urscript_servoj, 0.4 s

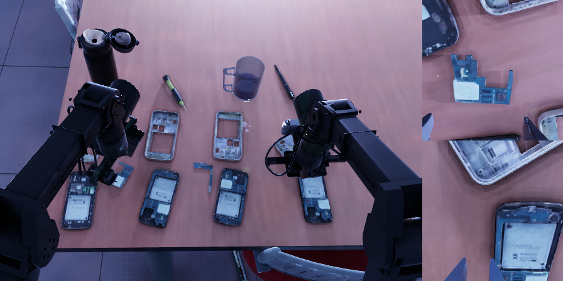R joints 3 114 88 -61 1 6, 381 -285 48, 1 -1 -100, -4 -100 1, 16. L joints -24 138 129 -80 -1 -84, 429 114 51, -1 0 -100, 87 -49 -1, 71. Camera 1 4 868, 51 -10 -86, -10 -99 6
servoj([0.0505, 1.9909, 1.5283, -1.0622, 0.0114, 0.0968]) # right
rq_move(209) # right
servoj([-0.4268, 2.4101, 2.2522, -1.3942, -0.0191, -1.4650]) # left
rq_move(50) # left

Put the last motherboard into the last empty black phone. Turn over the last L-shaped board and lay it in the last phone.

servoj([0.2098, 2.0657, 1.6482, -1.1240, 0.0053, 0.3128]) # right
rq_move(211) # right
rq_move(48) # left
